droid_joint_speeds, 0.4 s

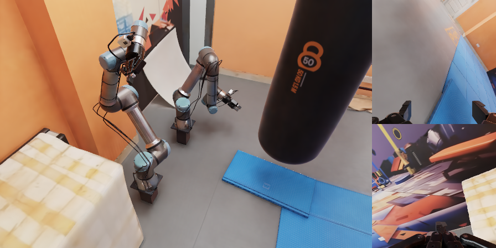R joints 75 -127 63 -85 -140 -124, 87 -411 1055, 33 -88 -33, -86 -13 -49, 0. L joints 124 -59 146 -233 -128 145, 409 550 304, 89 -14 -43, 27 -59 76, 88. Camera 614 -1097 1570, -29 69 -67, 92 39 0

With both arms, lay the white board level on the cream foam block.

[0.00, 0.00, 0.00, 0.00, 0.00, 0.00, 1.00, 0.16, -0.14, -0.01, 0.15, -0.08, 0.17, 0.00]
